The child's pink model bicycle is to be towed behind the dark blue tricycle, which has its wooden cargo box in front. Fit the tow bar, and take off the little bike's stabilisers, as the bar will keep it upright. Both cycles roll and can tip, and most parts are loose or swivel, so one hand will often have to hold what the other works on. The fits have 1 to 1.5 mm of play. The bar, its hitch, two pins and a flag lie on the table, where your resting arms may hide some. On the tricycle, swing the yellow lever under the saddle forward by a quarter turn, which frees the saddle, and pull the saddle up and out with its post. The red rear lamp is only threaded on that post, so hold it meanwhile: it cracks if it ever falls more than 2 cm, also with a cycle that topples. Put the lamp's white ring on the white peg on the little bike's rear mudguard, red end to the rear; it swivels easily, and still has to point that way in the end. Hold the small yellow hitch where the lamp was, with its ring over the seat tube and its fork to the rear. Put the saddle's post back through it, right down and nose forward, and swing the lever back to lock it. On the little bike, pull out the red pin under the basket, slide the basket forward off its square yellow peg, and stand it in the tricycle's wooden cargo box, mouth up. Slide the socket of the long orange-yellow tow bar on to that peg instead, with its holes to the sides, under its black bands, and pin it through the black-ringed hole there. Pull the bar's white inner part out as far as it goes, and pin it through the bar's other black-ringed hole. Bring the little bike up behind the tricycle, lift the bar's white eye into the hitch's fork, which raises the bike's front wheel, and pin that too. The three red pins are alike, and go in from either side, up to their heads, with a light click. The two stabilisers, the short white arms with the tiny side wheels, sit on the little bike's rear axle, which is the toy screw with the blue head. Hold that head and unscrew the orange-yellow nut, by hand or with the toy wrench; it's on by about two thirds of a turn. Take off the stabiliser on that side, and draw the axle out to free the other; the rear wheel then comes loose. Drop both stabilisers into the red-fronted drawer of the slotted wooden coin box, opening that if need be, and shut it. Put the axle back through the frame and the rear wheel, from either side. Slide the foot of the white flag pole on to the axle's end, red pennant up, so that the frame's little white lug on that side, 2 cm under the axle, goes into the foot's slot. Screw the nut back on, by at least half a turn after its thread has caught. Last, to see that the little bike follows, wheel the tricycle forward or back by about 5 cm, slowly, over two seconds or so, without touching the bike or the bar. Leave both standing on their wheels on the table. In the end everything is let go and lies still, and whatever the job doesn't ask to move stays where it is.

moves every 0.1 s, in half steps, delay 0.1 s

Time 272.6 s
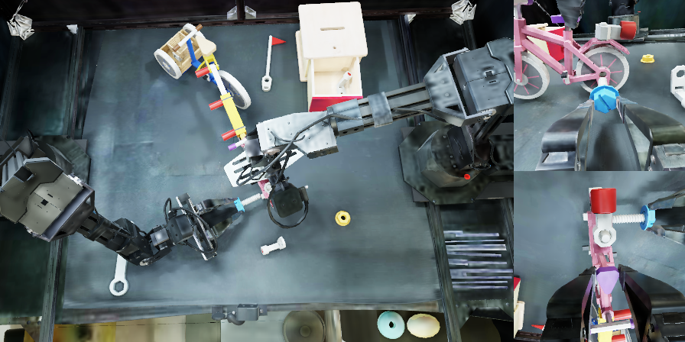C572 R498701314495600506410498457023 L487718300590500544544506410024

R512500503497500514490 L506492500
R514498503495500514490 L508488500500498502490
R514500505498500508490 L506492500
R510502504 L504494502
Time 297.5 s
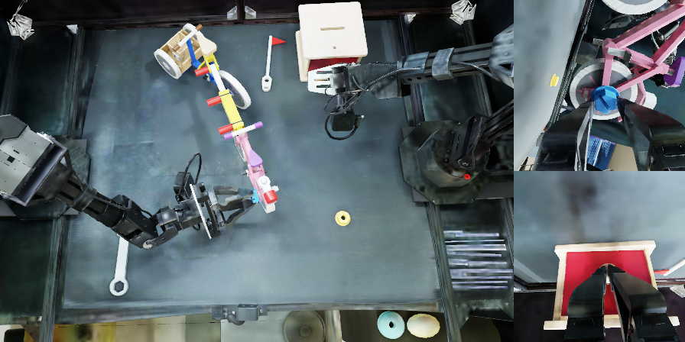C572 R543717380500587550400501499000 L495703301593504537489408537024

R495494512
R495494512
R496494510
R496494508
R498494508
R500496504
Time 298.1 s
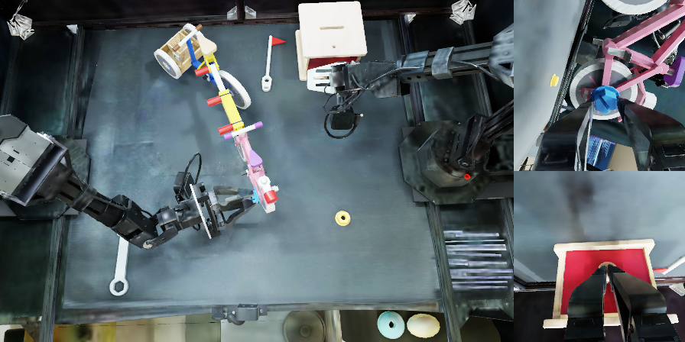C572 R542716381500587550400500499000 L495703301593504537489408537024

hold
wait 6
R501490480
R500480458500502502500
R499476442497514512500
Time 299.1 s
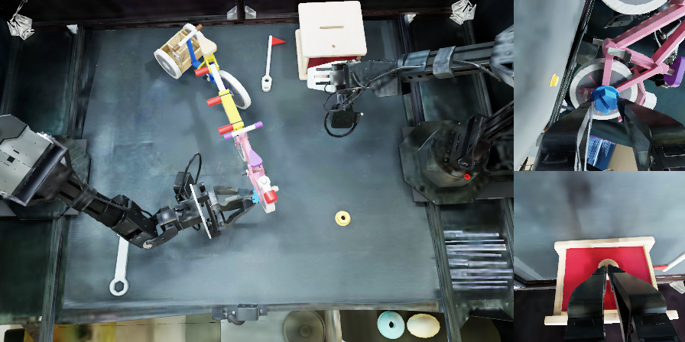C572 R543715381500586551400500500000 L495703301593504537489408537024

R493478434493522520500
R497482438491528524500
R499484444489530524500
R494482450489530525500
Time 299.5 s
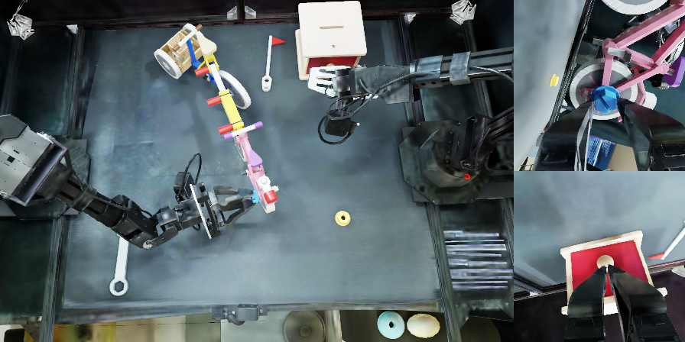C572 R542710373496587549402487515000 L495703301593504537489408537024

R492482452489532525500
R484480457489532525540
R478478463489532525540
R469478471489534525538
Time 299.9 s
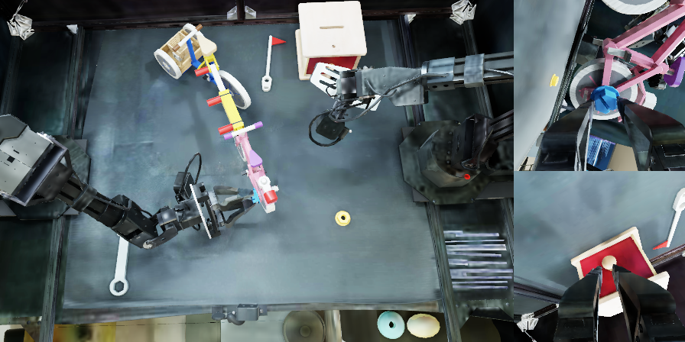C572 R541706367493589546411474537020 L495703301593504537489408537024

R467480476487534523518
R467482484487534521506
R465486488487536519500
R466490496487540517500
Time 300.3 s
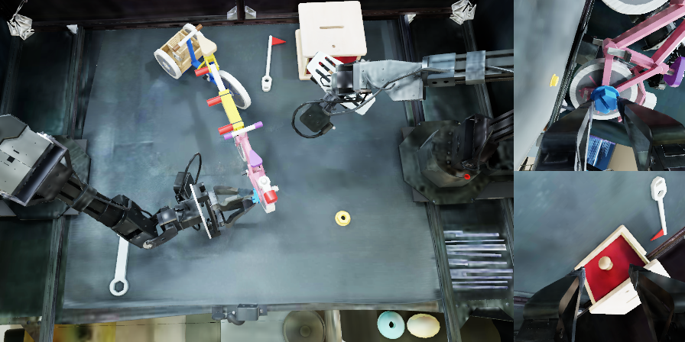C572 R536701366489590542426465557048 L495703301593504537489408537024

R470492503487540517500
R472494507487540515500
R470494507487540515500
R470496509487542515500
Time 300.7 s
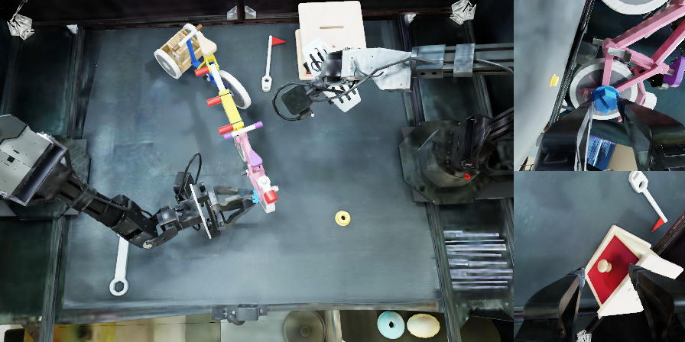C572 R531699368490591539446462575048 L495703301593504537489408537024

R468496508487542515500
R467496510487542515500
R467496510487540515500
R469498511487540515500
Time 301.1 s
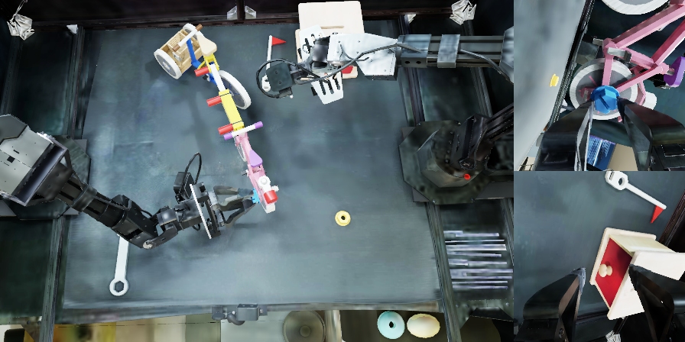C572 R527698371492593536471464588048 L495703301593504537489408537024

R467498510487542515500
R467498510487542515500
R467500510487542515500
R467500512487542515500
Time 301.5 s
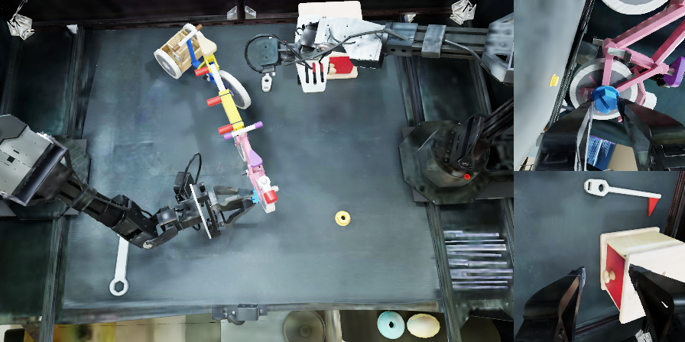C572 R523697375493595532498468595048 L495703301593504537489408537024

R465500512485540515500
R465500512485540513500
R465502512485542513500
R465502510487542513500
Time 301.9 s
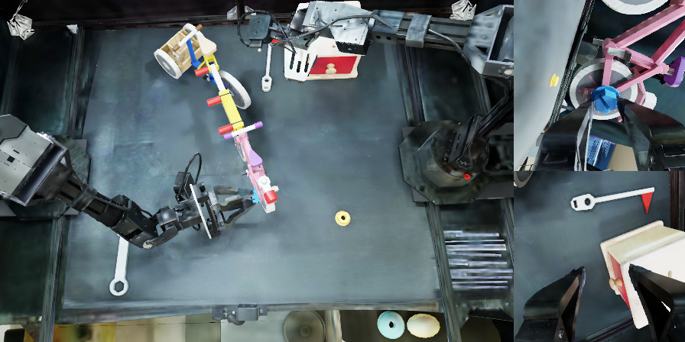C572 R518698379493596527525476594048 L495703301593504537489408537024

R463506510485542513500
R463506510485540513500
R463508510485542511500
R463510510485542511500
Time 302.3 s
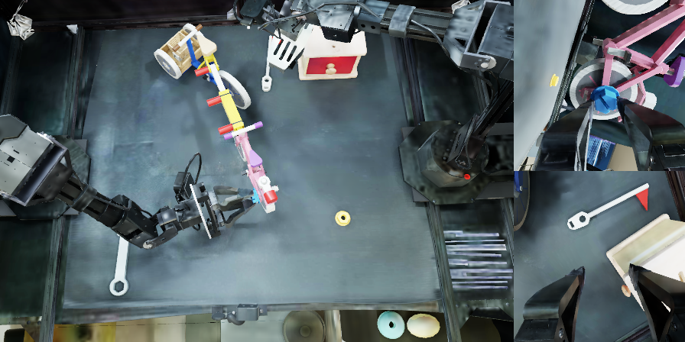C572 R514699383493597521550485585048 L495703301593504537489408537024

R464514506486540509500
R464516506486540509500
R464520504484542507500
R466522500482542507500
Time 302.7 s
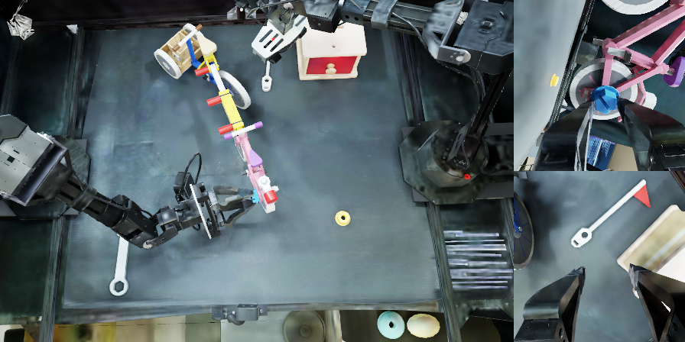C572 R509702386494599515571494570048 L495703301593504537489408537024

R468524498482540507500
R472528495482540503500
R474532493482540501500
R476532489482540501500
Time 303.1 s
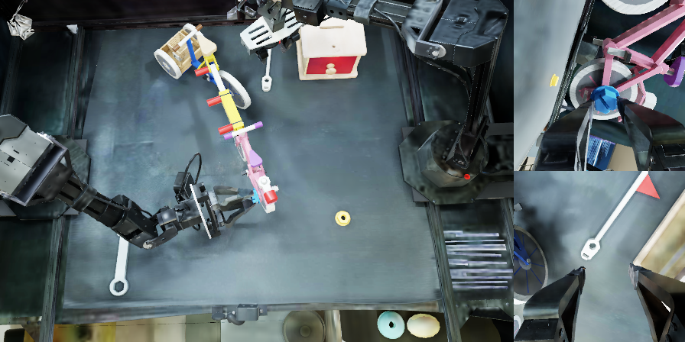C572 R505708387495600506587501549048 L495703301593504537489408537024

R478532489482540501500
R480530489482542499500
R483530487482540497500
R487518487488524499500
